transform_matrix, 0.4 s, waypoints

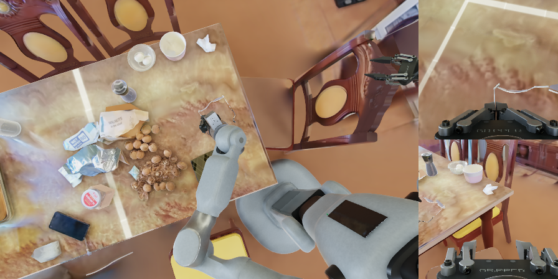R 322 -429 301, 74 38 -55, 42 -90 -6, 54. L 603 87 43, 55 -2 -84, -5 -100 -1, 2. Camera 427 191 1102, 7 -6 -100, -65 -76 0
right matrix: 0.521 0.422 0.742 0.322 0.188 -0.905 0.382 -0.429 0.832 -0.060 -0.551 0.301; gripper: 0.054
left matrix: 0.835 -0.051 0.548 0.603 -0.051 -0.999 -0.016 0.087 0.548 -0.015 -0.836 0.043; gripper: 0.002

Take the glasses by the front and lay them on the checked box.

right matrix: 0.444 0.610 0.657 0.420 0.181 -0.778 0.601 -0.302 0.878 -0.148 -0.455 0.306; gripper: 0.053
left matrix: 0.580 -0.251 0.775 0.596 -0.320 -0.945 -0.067 0.087 0.749 -0.209 -0.628 0.156; gripper: 0.000
